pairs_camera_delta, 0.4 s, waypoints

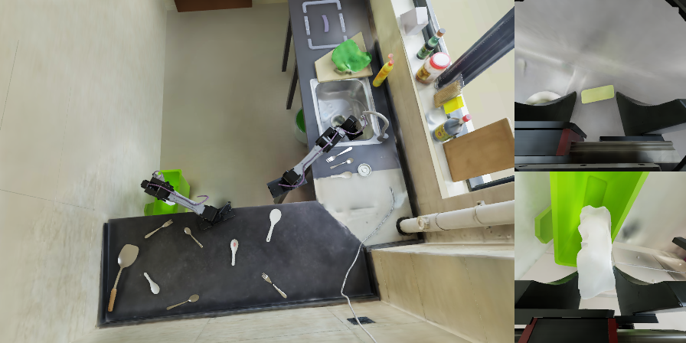R -621 168 1916, -1 10 100, 95 -30 4, 56. L 662 -280 1917, 75 -15 65, 38 90 -23, 83. Camera 1632, 0 -26 -97

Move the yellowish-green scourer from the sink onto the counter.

R: position x=-17 y=-11 z=-3 rotation rx=+1.2 ry=-2.3 rz=+0.6 grip=+27 | L: position x=+2 y=+3 z=+4 rotation rx=-0.5 ry=-0.2 rz=+0.1 grip=-26
